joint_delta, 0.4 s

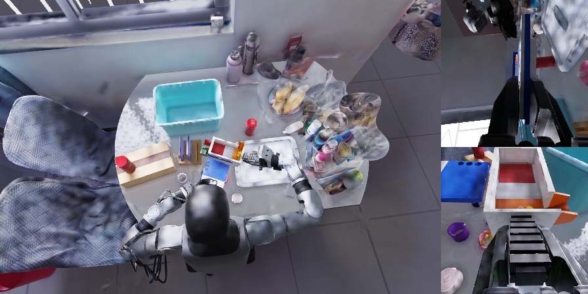R joints -29 -78 22 1 62 -2 59, 287 -144 172, 32 88 -34, 94 -35 -1, 22. L joints -2 61 -14 -46 44 -18 -8, 202 16 177, 48 -87 -9, 3 12 -99, 8. Camera -21 -20 1068, 37 -2 -93, -8 -100 -1

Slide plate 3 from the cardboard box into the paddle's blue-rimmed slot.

R500500500500500500500478 L477454490504518503461492
